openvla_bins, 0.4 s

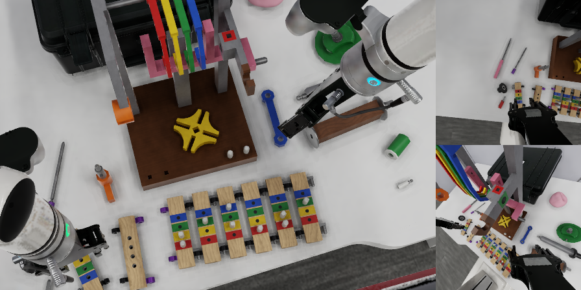R 111 -44 761, -34 26 90, 64 -64 43, 61. L -180 143 756, 1 32 95, 90 -42 13, 42. Camera 822, 0 -34 -94

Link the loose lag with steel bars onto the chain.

128 128 128 128 128 128 255 126 130 129 126 127 126 168
